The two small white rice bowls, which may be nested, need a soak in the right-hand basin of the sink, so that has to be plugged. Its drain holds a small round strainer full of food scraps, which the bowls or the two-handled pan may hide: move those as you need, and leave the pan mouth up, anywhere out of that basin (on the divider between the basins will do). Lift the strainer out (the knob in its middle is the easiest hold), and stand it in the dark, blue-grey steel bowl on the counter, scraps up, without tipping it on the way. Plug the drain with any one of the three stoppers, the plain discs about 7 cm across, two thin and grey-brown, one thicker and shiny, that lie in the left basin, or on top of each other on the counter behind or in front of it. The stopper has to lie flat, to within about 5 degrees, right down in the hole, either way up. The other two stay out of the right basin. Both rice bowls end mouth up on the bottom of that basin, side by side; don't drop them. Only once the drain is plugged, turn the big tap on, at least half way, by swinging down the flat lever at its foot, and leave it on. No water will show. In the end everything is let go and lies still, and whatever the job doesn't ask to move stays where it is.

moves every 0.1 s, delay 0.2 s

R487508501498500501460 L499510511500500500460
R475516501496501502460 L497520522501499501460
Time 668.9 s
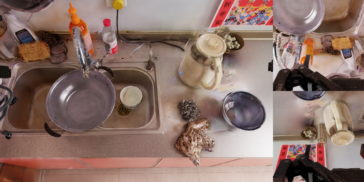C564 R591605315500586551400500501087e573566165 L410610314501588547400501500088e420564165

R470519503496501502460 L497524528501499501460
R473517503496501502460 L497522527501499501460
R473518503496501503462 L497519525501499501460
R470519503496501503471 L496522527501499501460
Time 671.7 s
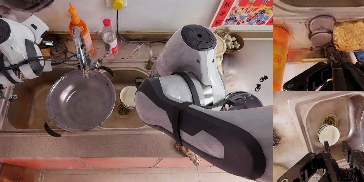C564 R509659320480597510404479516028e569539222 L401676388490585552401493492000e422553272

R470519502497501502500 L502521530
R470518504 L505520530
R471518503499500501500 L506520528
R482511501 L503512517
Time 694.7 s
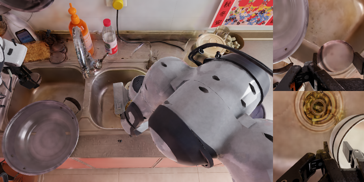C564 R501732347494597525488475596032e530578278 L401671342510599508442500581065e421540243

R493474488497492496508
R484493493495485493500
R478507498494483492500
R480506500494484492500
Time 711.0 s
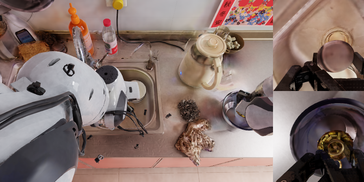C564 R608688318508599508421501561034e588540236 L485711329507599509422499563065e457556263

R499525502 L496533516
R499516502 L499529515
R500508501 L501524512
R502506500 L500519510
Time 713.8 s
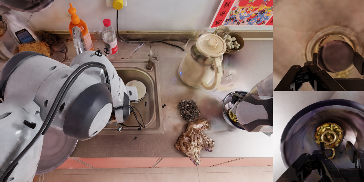C564 R606688319507599509421500561043e587540239 L485747343507599509422500563065e462587289

R478492501499504500500 L501507501
R479493502500504499488 L501503501
R477487502500506500488
R466483501500507500491
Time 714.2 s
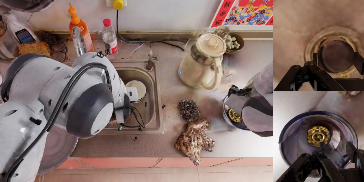C564 R598681319508599508426500567040e592540226 L485749343507599509422500563065e462589290

R466483500500507500500
R469484502500507500500
R468484502499507500500
R468484502499507500500
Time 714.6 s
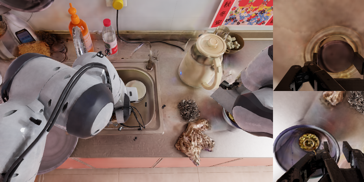C564 R586675320508599507432500574031e593540222 L485749343507599510422500563065e462589290

R468484501500507500500
R468486501500507501500
R468487501500507501500
R467488502500507500500
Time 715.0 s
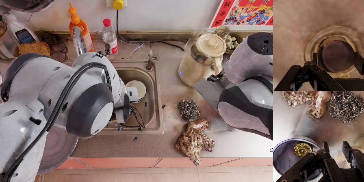C564 R573669321509599506440501580031e592540221 L485749343507599509423500563065e462589290

R470496502500505499500
R476504502500504500500
R482508502500503500500
R489503502
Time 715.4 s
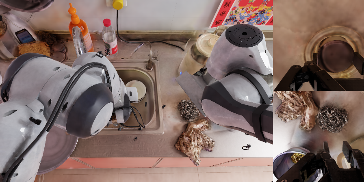C564 R559666321509599505448501585031e589539222 L485749343507599509423500563065e462589290

R492503501
R493505501
R492507501
R492506501
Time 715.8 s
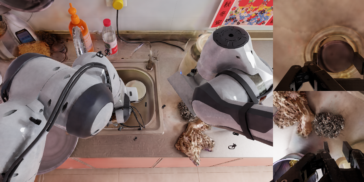C564 R555668322509599505449501586031e587539226 L485749343507599509423500563065e462589290

R494504501
R494504501
R494504501
R496503501
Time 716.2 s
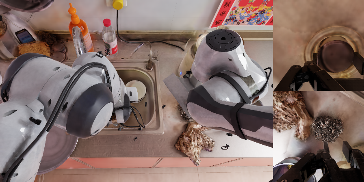C564 R553670322509599505448501586031e585538228 L485749343507599509422500563065e462589290

R497502501
R498500501
R498500501
hold
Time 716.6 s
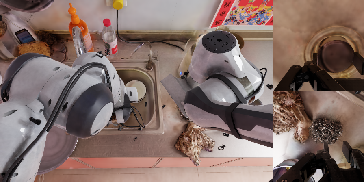C564 R551671322509599505449501586031e584538230 L485749343507599509422500563065e462589290

hold
hold
L500500500500500500514
L500501500500500500514
L500501500500500500514
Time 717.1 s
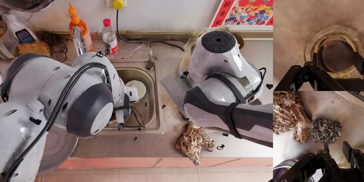C564 R551671322509599505449501586031e583538230 L485749343507599509422500563065e462589290

L500501500500500500509
L499495499
L499489498
L498475494
